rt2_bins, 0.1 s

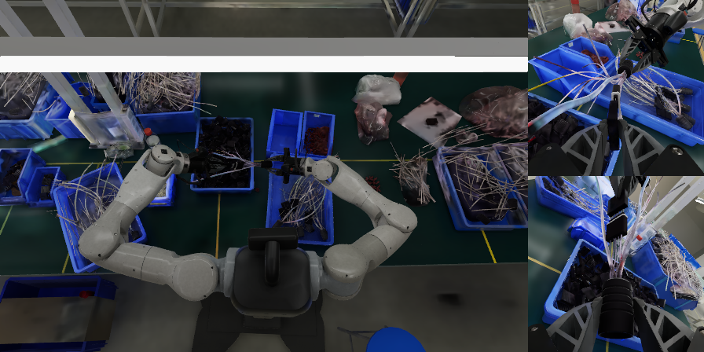R 477 -12 240, 29 89 -36, 78 0 62, 29. L 442 171 294, 24 -80 -55, -94 -34 8, 9. Camera -140 41 1283, 47 -3 -88, -3 -100 2

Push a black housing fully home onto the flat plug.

0 128 128 128 128 128 128 255 128 127 128 128 127 127 255
